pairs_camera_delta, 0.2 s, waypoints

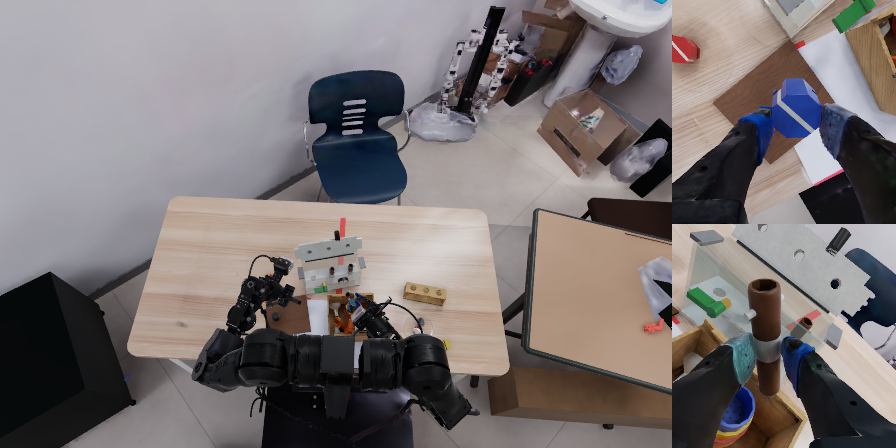R 53 219 1228, -55 -62 56, 69 -71 -11, 16. L -149 204 1230, 27 19 94, 88 34 -32, 29. Camera 1324, 1 -50 -86

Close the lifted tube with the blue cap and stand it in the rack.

R: position x=+0 y=+0 z=+0 rotation rx=+0.0 ry=+0.0 rz=+0.0 grip=-14 | L: position x=+25 y=-4 z=-14 rotation rx=+1.7 ry=+3.2 rz=+2.2 grip=-14
